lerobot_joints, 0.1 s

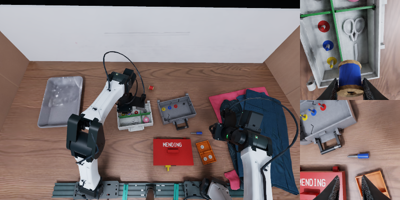R joints -20 64 52 -56 -22 -9, 250 -276 175, 47 23 -85, -6 -95 -29, 22. L joints -19 119 100 -77 3 71, 357 126 121, -9 -2 -100, -100 -3 9, 25. Camera 41 18 876, 45 -1 -89, 0 -100 1
{"right_j1.pos": -20.1, "right_j2.pos": 63.8, "right_j3.pos": 52.1, "right_j4.pos": -55.7, "right_j5.pos": -22.5, "right_j6.pos": -8.6, "right_grip.pos": 25, "left_j1.pos": -19.5, "left_j2.pos": 118.6, "left_j3.pos": 100.5, "left_j4.pos": -76.6, "left_j5.pos": 2.8, "left_j6.pos": 70.6, "left_grip.pos": 28}

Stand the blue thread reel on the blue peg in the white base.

{"right_j1.pos": -20.1, "right_j2.pos": 63.8, "right_j3.pos": 52.1, "right_j4.pos": -55.7, "right_j5.pos": -22.5, "right_j6.pos": -8.6, "right_grip.pos": 25, "left_j1.pos": -24.8, "left_j2.pos": 126.6, "left_j3.pos": 109.8, "left_j4.pos": -78.6, "left_j5.pos": -12.1, "left_j6.pos": 66.5, "left_grip.pos": 21}
